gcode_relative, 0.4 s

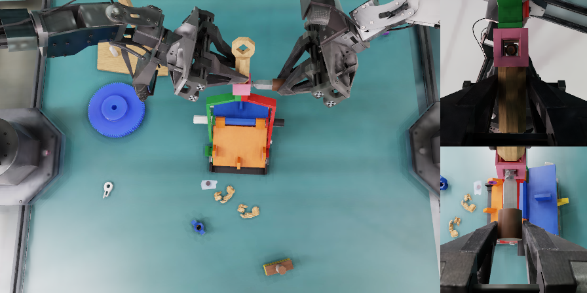R 87 -85 196, -21 71 -67, 94 -3 -33, 19. L 99 -13 219, -20 -86 -46, 95 -5 -31, 21. Camera -156 -7 792, 22 4 -97, 0 -100 -5

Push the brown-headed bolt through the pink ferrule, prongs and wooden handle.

T1 G91 G1 X-0.2 Y8.0 Z-0.3 A0.0 B0.0 C0.0 S0.0
T2 G91 G1 X0.0 Y0.0 Z0.0 A0.0 B0.0 C0.0 S0.0
